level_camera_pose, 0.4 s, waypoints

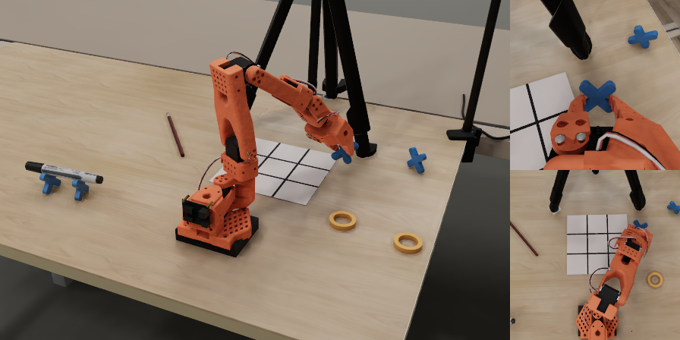R 146 510 923, 49 78 38, 70 -10 -71, 26. Camera 565, 0 51 86, 100 0 0
R537628481549578538570490429026

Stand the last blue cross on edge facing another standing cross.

R542628478568557545560491421013
